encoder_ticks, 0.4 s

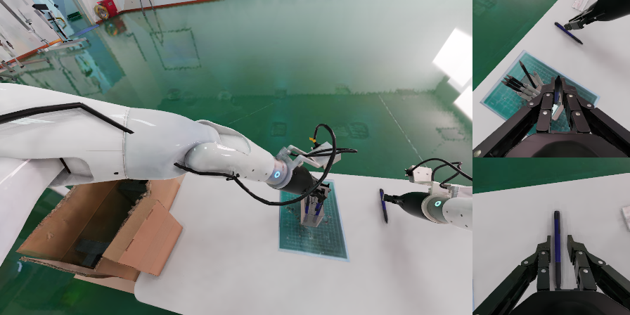R joints 99 -59 -121 40 -86 -20 115, 645 -363 44, 57 -4 -82, -9 -100 -1, 24. L joints -117 73 116 -78 85 21 -98, 537 -106 209, 37 -59 -72, -80 -59 8, 9. Camera 215 21 707, 61 26 -75, 25 -96 -12
3172,1372,674,2508,1068,1815,3355,24,714,2875,3372,1163,3013,2285,937,9

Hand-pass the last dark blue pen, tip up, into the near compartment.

3098,1351,764,2409,1156,1824,3207,25,824,2878,3363,1198,3136,2238,895,0
